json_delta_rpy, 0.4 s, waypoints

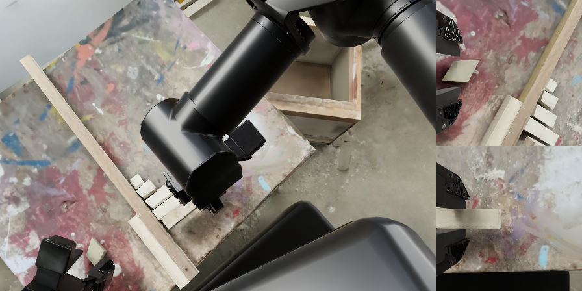R 275 -44 48, 0 0 -100, -100 1 0, 27. L 322 213 34, 24 -36 -90, -85 -52 -2, 45. Camera 171 3 877, 19 -16 -97, -64 -77 0

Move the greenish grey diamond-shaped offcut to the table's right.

{"right": {"position": {"x": -1.0, "y": 4.3, "z": -26.3}, "rotation": {"roll": -0.1, "pitch": -0.1, "yaw": 0.0}, "grip": 0.19}, "left": {"position": {"x": 4.9, "y": -8.1, "z": -16.4}, "rotation": {"roll": -0.1, "pitch": 0.0, "yaw": -0.1}, "grip": 0.55}}
